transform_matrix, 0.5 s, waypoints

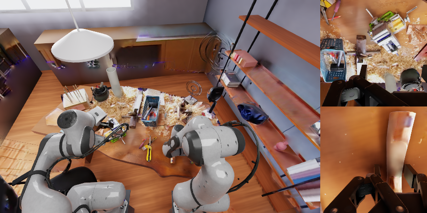R 347 -170 20, -5 0 -100, 4 100 0, 47. L 343 290 397, 47 0 -88, -1 100 0, 89. Camera -96 -28 1114, 64 -2 -76, 1 -100 3
right matrix: -0.998 0.042 -0.051 0.347 0.042 0.999 -0.001 -0.170 0.050 -0.003 -0.999 0.020; gripper: 0.047
left matrix: -0.885 -0.007 0.466 0.343 -0.006 1.000 0.003 0.290 -0.466 -0.001 -0.885 0.397; gripper: 0.089

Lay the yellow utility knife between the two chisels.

right matrix: -0.998 0.042 -0.055 0.344 0.042 0.999 -0.002 -0.167 0.055 -0.004 -0.998 0.048; gripper: 0.046
